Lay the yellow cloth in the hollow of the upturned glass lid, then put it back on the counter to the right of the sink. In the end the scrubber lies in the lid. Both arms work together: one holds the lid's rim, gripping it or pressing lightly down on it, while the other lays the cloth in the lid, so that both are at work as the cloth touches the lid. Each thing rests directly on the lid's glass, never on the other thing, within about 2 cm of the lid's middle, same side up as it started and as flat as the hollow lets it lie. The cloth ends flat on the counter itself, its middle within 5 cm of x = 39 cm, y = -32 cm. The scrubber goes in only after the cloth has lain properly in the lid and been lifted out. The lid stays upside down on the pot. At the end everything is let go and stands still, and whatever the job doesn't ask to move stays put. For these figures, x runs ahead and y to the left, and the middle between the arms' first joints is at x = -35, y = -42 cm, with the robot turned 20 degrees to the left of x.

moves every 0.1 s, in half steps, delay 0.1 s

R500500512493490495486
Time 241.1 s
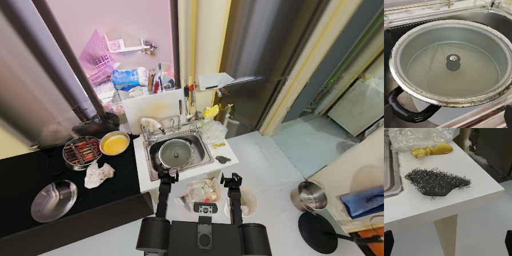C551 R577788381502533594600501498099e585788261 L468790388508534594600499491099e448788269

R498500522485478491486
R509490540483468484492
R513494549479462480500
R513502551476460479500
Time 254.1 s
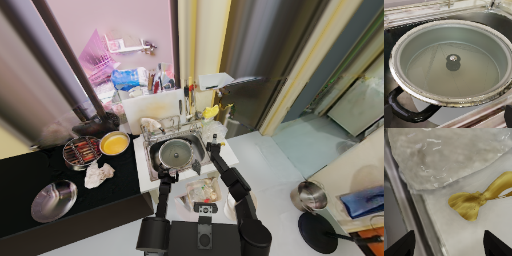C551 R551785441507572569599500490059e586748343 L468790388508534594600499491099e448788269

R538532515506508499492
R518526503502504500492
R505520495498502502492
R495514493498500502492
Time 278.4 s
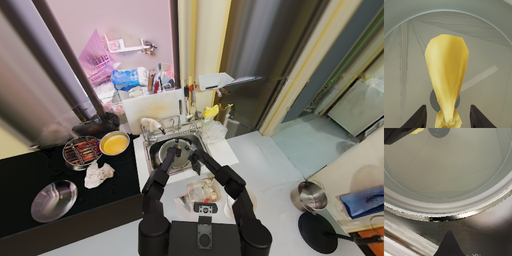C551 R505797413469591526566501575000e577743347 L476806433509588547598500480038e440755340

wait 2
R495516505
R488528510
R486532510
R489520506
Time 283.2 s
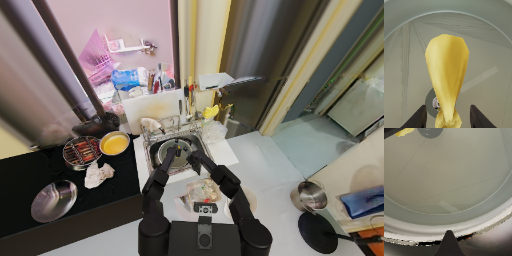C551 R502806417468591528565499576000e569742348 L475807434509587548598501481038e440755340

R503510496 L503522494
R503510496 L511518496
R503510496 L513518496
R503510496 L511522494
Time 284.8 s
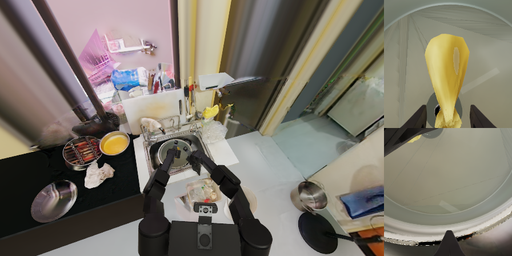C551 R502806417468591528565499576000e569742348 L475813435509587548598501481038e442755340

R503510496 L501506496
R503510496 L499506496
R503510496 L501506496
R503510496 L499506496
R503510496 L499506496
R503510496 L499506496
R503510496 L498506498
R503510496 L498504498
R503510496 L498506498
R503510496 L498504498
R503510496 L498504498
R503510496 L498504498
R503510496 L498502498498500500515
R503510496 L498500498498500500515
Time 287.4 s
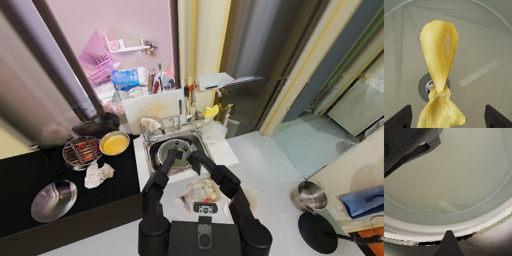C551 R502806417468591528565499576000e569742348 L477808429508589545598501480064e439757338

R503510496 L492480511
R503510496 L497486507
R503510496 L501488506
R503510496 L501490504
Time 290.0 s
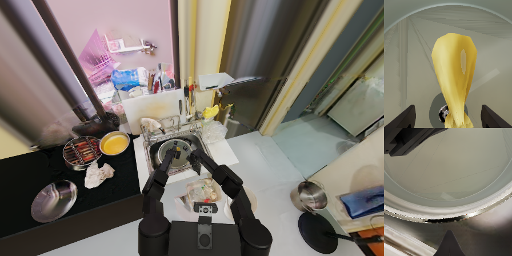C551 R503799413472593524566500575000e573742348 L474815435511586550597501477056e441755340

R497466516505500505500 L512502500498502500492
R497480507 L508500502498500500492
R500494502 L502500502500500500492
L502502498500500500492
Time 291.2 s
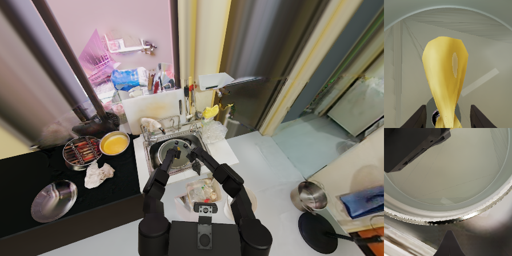C551 R503794415470592526566500575000e575741349 L475814435512586550597500476038e442755341

R546472495502512500500 L500454500
R563464492504512503500 L502442502
R562472485503514505500 L493442505
R546480482501510504500 L487452504
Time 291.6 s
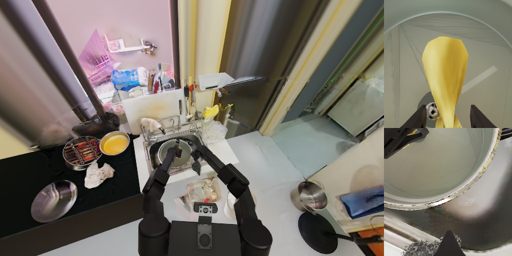C551 R513787417472591531572499569000e583741347 L478808435512587548597500475038e441755341

R548484485502510502540 L493452503
R557484489502514502540 L500448502
R560492487502514502540 L504450503
R565502488502514502534 L515452497
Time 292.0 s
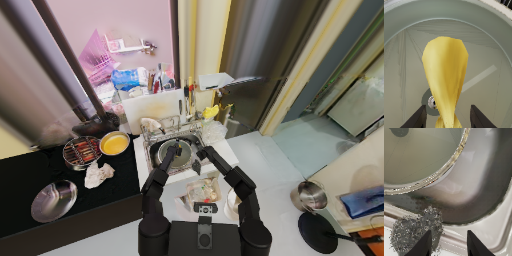C551 R524782415473590535579499562037e593743343 L478801434512587548597501475039e439754340

R565506488502516500522 L529454489
R561508489502514500510 L537456489
R565510492502514500500 L546466482
R569510493500516500500 L558472475
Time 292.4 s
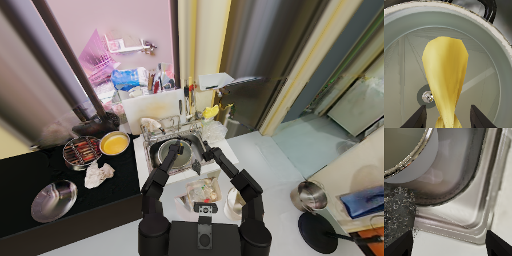C551 R537782414476589539585500553064e602745338 L482793432511587549597500477039e440754340

R565510492500516498500 L564478474
R567510492502516498500 L568480474502506500500
R567510491502516500500e542500473 L564482474
R565512492500516500500e539496475 L560486473502506500500
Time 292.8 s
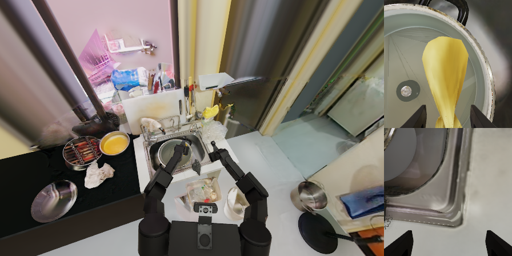C551 R550782414480588543591500542064e610746333 L493788428511587549597501477039e444756341

R567512492500516498500 L567490470502508498500
R559512491500514500500 L568496466502506500500
R559514489500514500500 L574498465502508500500
R569512493500516500500 L581500463500510498500
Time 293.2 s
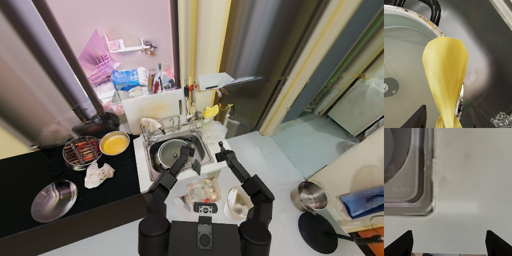C551 R563783413485588546595499532064e617746328 L504787423512587549597501474039e450758341

R569510493502516500500 L574500463500510498500
R565512492502516502500 L570502465502508500500
R555514490500514502500 L570502465502508500500
R549512491498512500500 L576502464500510500500
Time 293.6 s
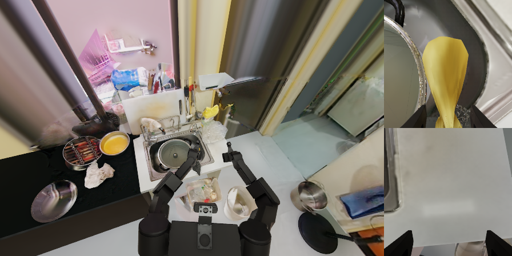C551 R576783413490587549598499521064e622745323 L518786417515586548595501469039e457760341

R542510492500510500500 L572502465500508500500
R534510494500510500500 L570508465500508500500
R528512493498508500500 L570514463500508500500
R518512493 L561518467e530498502
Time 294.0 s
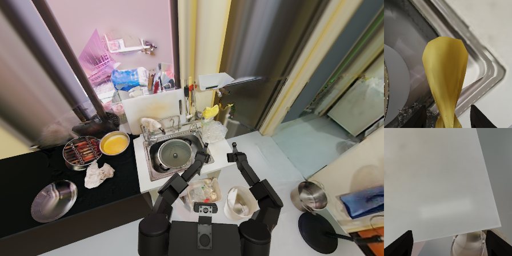C551 R584783412493586550599499514064e625745320 L532786411518586547593501464039e465761340

R511512494 L546536472e521502498
R509514494 L526548481500504502500
R503514494 L514546490
R501514494 L509552485
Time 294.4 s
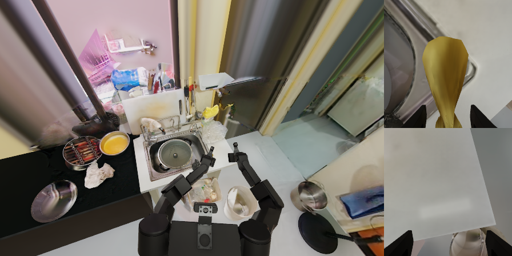C551 R586783412494586550599499513064e626745320 L541790407520585549592500461039e470761340

R501514494 L507550485
R503512496 L505542487
R501510496 L502536490e500500500
R502506498 L504530491e499498504
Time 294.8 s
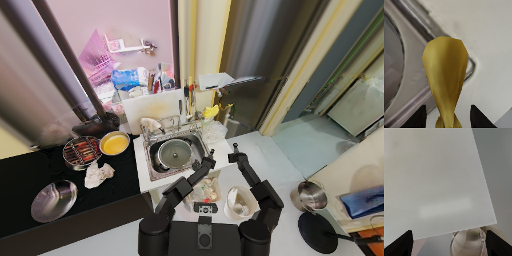C551 R586784412494586550599499513064e626745320 L543797406521585548592499461039e471763338

R500504500 L494524497
L491518504
L491522502
L491524502
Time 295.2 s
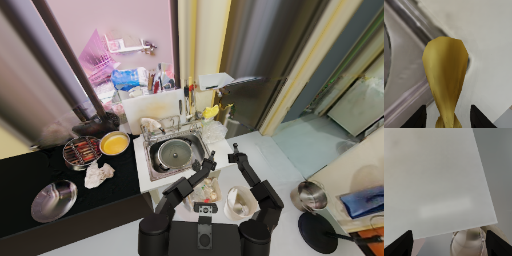C551 R586784411494587550599499513064e626745319 L544800405521586548592500461039e472763338

L492520498
L494516497
L497512495e495498503
L497512495e495498503
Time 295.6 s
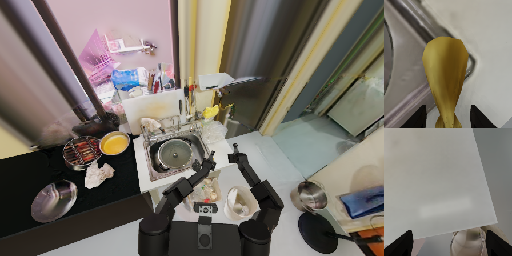C551 R586784411494587550599499513064e626745319 L544802405521586547592500461039e472763338

L492508500
L491502504
L493502503
L495502503
L495502503
L496502501
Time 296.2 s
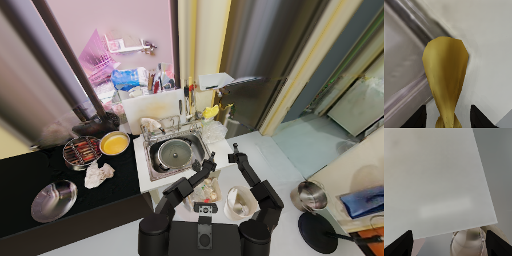C551 R586784411494587550599499513064e626745319 L545803404521586546592499460039e472763338

L496500501
hold
hold
hold
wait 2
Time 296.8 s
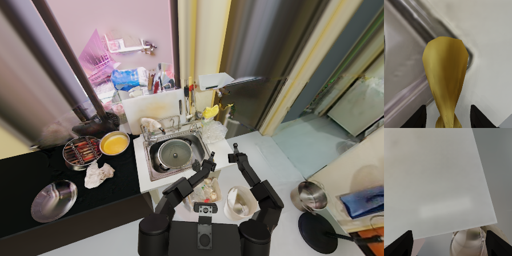C551 R586784412494587550599499513064e626745319 L544804404520586546592500461039e472763338

hold
L500496500502500500515
L500494500502500500515
L500488500500500500519
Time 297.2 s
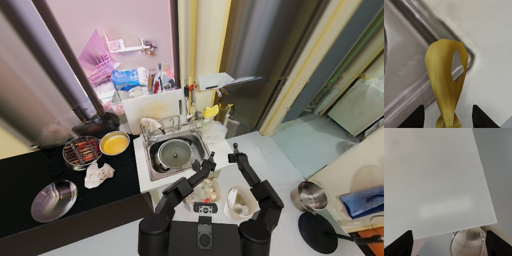C551 R586784412494587550599499513064e626745319 L544804405520586547592500461047e472763338

L502484500500500500510
L506456503502502498506
L506430503
L484412499507492497524
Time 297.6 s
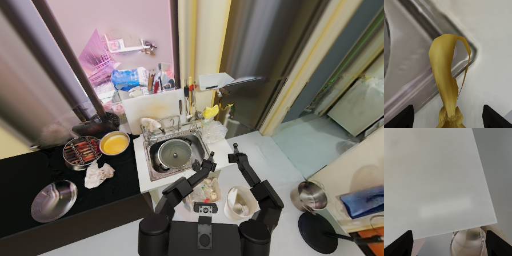C551 R586784412494587550599499513064e626745319 L542801403518588544592500462061e470762339

L462412487509482498524e462482517
L439444468507474495514e447498502
L422466461511472498500
L429482458507472497500
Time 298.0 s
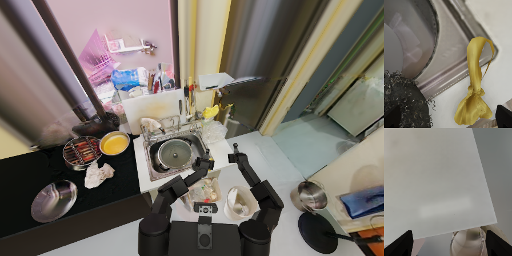C551 R586784412494587550599499513064e626745319 L531788402509586551598501480084e463761340

L443504446500478498500
L463504458500484498500
L473500470500490498500e473494501
L489502482e482490507
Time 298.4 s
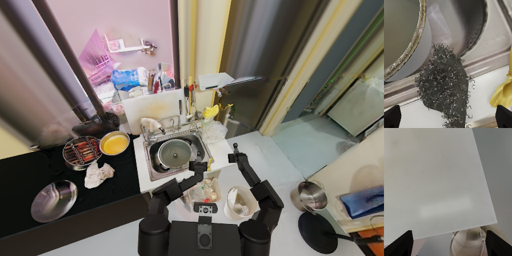C551 R586784412494587550599499513064e626745319 L518787395501584554600500498084e456763338

L500500490
L510488500
L513488498
L511492498
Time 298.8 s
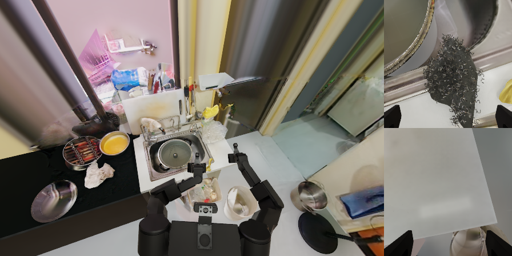C551 R586784412494587550599499513064e626745319 L516788393499585553600501499084e453762338

L511492498
L509494498
L506496499
L504498499
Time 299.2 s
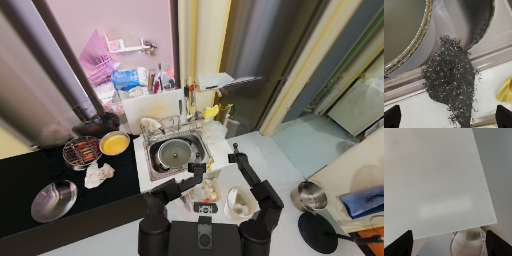C551 R586784412494587550599499513064e626745319 L517788393500584554600501499084e453762338

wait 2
L502520513
L501542525498500500500
L497558526492496500500
L492566521489494502500
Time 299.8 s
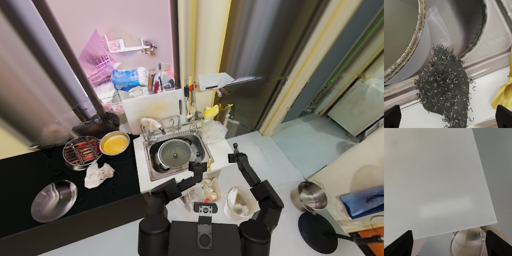C551 R586784412494587550599499513064e626745319 L518789397503583556600500496084e454762338

L494564511489496502500
L494548501492496500500e507506495
L494542499494494501500e505504497
L495536503
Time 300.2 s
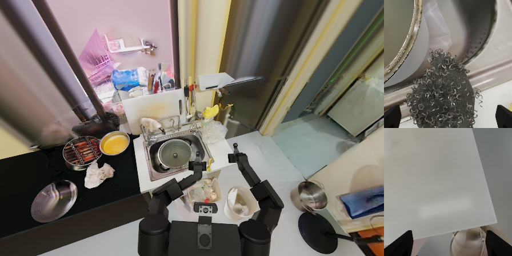C551 R586784412494587550599499513064e626745319 L518796400503585553600499497084e456763337

L493538505493498503500
L498532502494498501500
L498528502
L498530498
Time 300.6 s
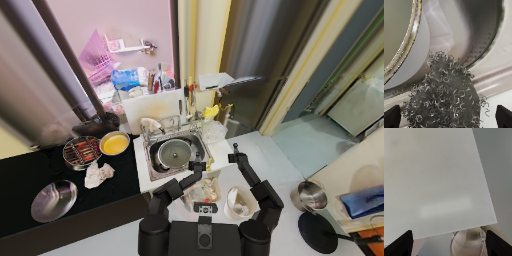C551 R586784412494587550599499513064e626745319 L518799402501585553600500497084e457763337

L497534495
L498536491494498501500
L496532489494498501495
L496526487494498501495
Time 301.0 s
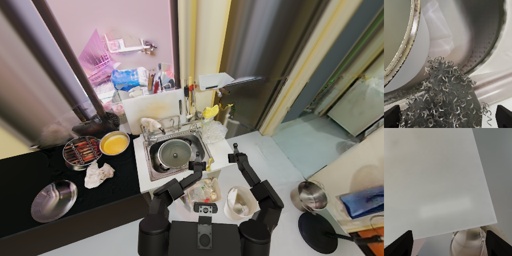C551 R586784412494587550599499513064e626745319 L518801403501585553600500497083e457764337

L498522489494498499492
L498522489494498499492
L496522489494496499492
L496522489496496501492
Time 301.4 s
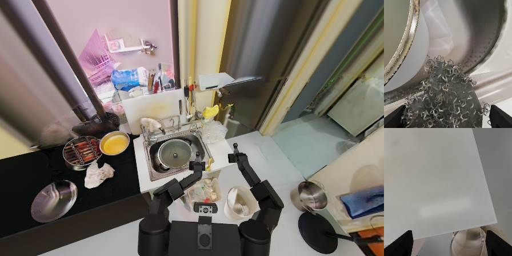C551 R586784412494587550599499513064e626745319 L518802403502585553600500497072e457764337

L498518491496498501492
L501508496498500500492
L498502500500500500492
L498502500500500500492
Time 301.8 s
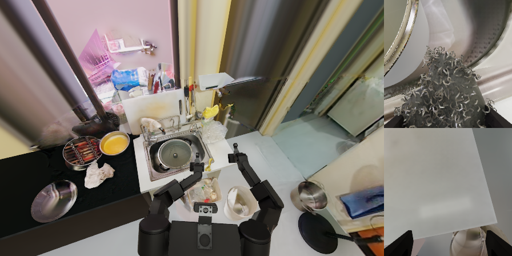C551 R586784412494587550599499513064e626745319 L518804402501586551600500498059e458765336

L500500500500500500492
L500500500500500500492
L500500500500500500492
L500500500500500500492
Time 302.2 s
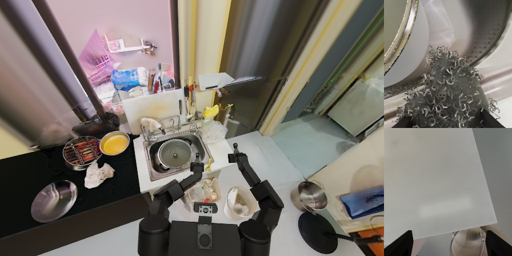C551 R586784412494587550599499513064e626745319 L518804402501586551600500498047e458765336

L500500500500500500492
L500500500500500500492
L500500500500500500495
L495472503500500500495
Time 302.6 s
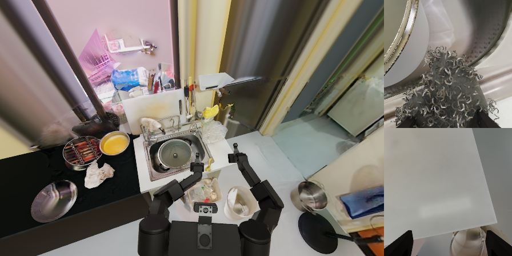C551 R586784412494587550599499513064e626745319 L518804402501586551600500498043e458765336

L491442506500500500506
L470430527
L453422554512504500500
L447440553508502502500
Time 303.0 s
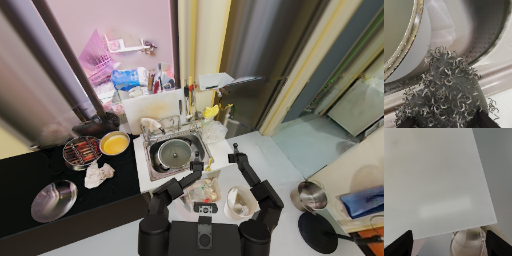C551 R586784412494587550599499513064e626745319 L516799402501588548600500498043e456763338

L443464550
L445476553504504499500
L434482557
L419486562504498503500
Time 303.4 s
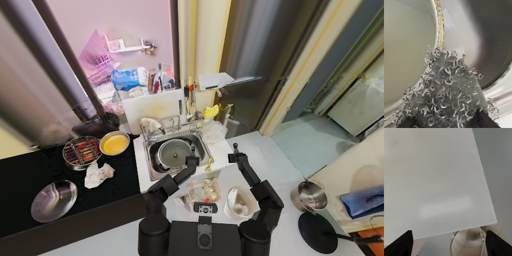C551 R586784412494587550599499513064e626745319 L508794409505587549600499493043e449759340

L421486562
L425484561504498503500
R483504495502506500500 L427486561
R463506489504512501500 L423488561504500503500
